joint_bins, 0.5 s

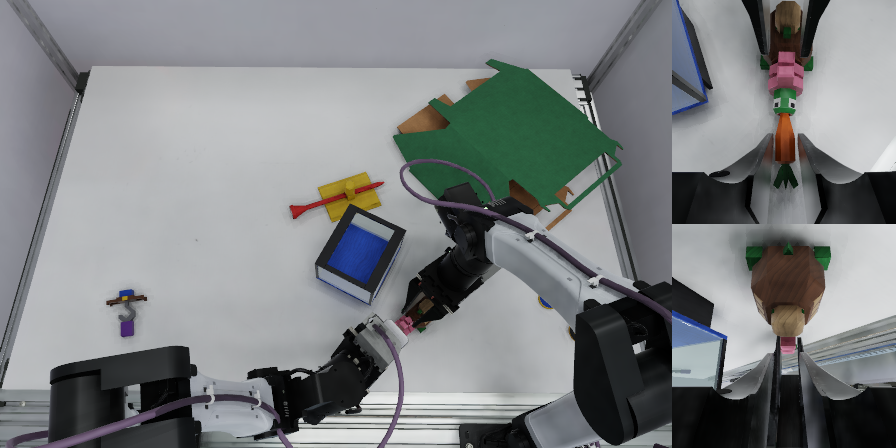R joints 20 97 59 -58 -19 70, 205 -141 67, -21 27 -94, -79 -62 0, 23. L joints -78 106 34 43 -28 -12, 152 -81 30, 60 -67 -43, -75 -66 -1, 16. Camera 1 -7 860, 42 0 -91, 1 -100 0

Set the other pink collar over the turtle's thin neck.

156 108 133 124 192 159 100 128 128 128 128 128 128 0
